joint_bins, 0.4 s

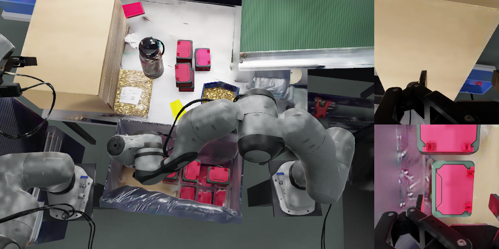R joints 65 46 22 -94 -20 125 14, 68 158 13, -2 -17 -98, -99 13 0, 88. L joints 2 -63 9 -160 5 126 6, 353 533 401, 48 0 -88, -1 100 -1, 88. Camera -150 1 1292, 30 -2 -96, -2 -100 1

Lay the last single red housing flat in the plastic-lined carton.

122 99 137 126 139 101 122 255 128 128 128 128 128 128 128 255
